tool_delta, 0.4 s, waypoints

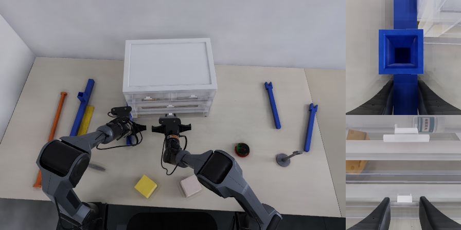R -10 893 397, -5 42 91, 100 1 5, 29. L -191 915 348, -3 94 35, 100 0 7, 22. Camera 937, 0 91 41, 100 0 0

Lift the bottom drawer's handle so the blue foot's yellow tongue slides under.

R483501499500491499471 L503503498499501502520
